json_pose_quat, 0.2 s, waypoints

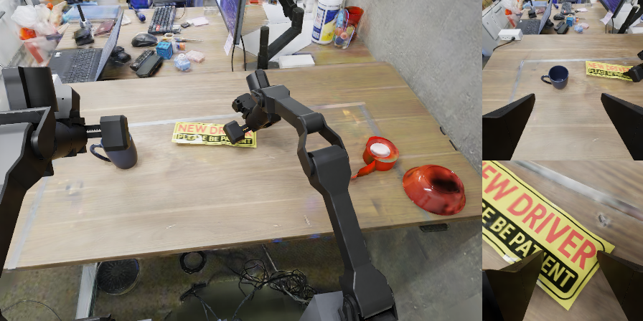R 584 -99 21, 41 27 -87, 49 -87 -4, 69. L 349 252 289, 76 -1 -65, -1 -100 0, 86. Camera -120 15 723, 64 -9 -76, -14 -99 0
{"right": {"position": [0.584, -0.099, 0.021], "rotation": [0.085, -0.936, -0.240, -0.242], "gripper": 0.069}, "left": {"position": [0.349, 0.252, 0.289], "rotation": [0.000, 0.908, -0.006, 0.418], "gripper": 0.086}}

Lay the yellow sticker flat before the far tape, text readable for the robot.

{"right": {"position": [0.585, -0.101, 0.015], "rotation": [0.088, -0.930, -0.262, -0.244]}, "left": {"rotation": [0.000, 0.908, -0.005, 0.418]}}
